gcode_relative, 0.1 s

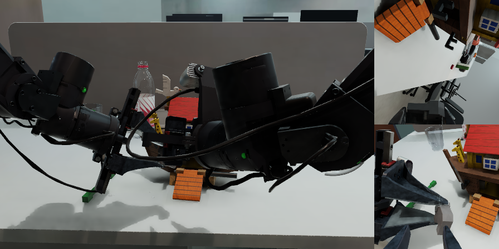R 247 14 149, 80 53 -26, 48 -84 -25, 29. L 301 47 112, 36 -82 -45, 42 -28 86, 31. Camera -223 -18 306, 96 4 -26, 4 -100 0

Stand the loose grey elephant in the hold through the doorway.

T1 G91 G1 X0.0 Y0.0 Z0.0 A0.0 B0.0 C0.0 S30.4
T2 G91 G1 X0.2 Y4.0 Z4.4 A-1.3 B-2.3 C-2.1 S0.0
